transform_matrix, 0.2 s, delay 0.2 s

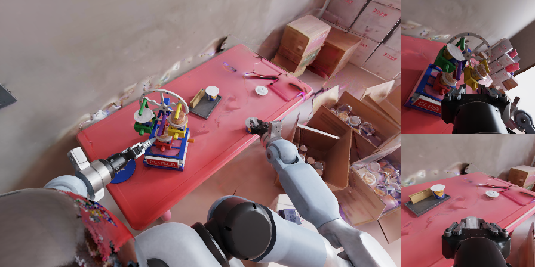R 311 -662 85, 75 -43 -50, -50 -86 0, 29. L 383 -188 264, 30 -87 -39, -51 -49 70, 32. Camera -22 -100 883, 44 -33 -83, -59 -81 0
right matrix: 0.435 -0.502 0.747 0.311 -0.252 -0.865 -0.435 -0.662 0.864 0.001 -0.503 0.085; gripper: 0.029
left matrix: 0.804 -0.513 0.300 0.383 0.011 -0.491 -0.871 -0.188 0.594 0.704 -0.389 0.264; gripper: 0.032

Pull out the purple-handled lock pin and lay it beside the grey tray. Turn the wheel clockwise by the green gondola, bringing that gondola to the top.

right matrix: 0.435 -0.502 0.747 0.311 -0.250 -0.865 -0.435 -0.662 0.865 0.002 -0.502 0.085; gripper: 0.030
left matrix: 0.817 -0.491 0.302 0.451 0.016 -0.504 -0.864 -0.159 0.576 0.711 -0.404 0.223
